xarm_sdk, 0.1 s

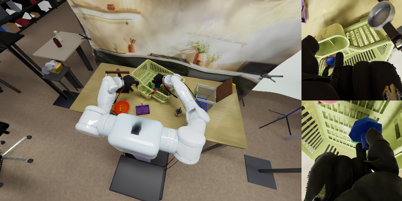R 546 21 174, -19 27 -95, -71 -70 -6, 14, tips 19 -128 204, 13 -159 187, -4 -126 111, 10 -126 101, 20 -115 89. L 426 196 229, -10 -41 -91, 97 -25 1, 45, tips 0 129 201, 10 180 193, -1 135 104, 16 126 89, 28 121 85. Camera -138 -92 1042, 50 12 -86, 24 -97 0
right.set_servo_cartesian([546.1, 21.1, 173.7, -176.5, 18.6, -44.2])
right.set_gripper_position(123)
right.move_thumb(19.0, -128.1, 204.3)
right.move_index(12.6, -159.4, 187.1)
right.move_middle(-4.4, -125.7, 110.7)
right.move_ring(9.8, -126.2, 101.3)
right.move_little(19.9, -115.5, 89.1)
left.set_servo_cartesian([426.4, 195.7, 229.4, 179.6, 25.0, 75.2])
left.set_gripper_position(403)
left.move_thumb(0.4, 129.0, 200.9)
left.move_index(10.3, 180.3, 193.1)
left.move_middle(-1.3, 134.6, 104.1)
left.move_ring(15.9, 126.1, 88.6)
left.move_little(28.5, 121.4, 84.9)

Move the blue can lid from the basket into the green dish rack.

right.set_servo_cartesian([552.9, 29.3, 157.4, -177.9, 18.3, -44.7])
right.set_gripper_position(0)
right.move_index(12.6, -159.4, 187.2)
right.move_middle(-4.4, -125.7, 110.6)
left.set_gripper_position(396)
left.move_thumb(0.2, 128.4, 201.0)
left.move_index(10.0, 180.8, 193.2)
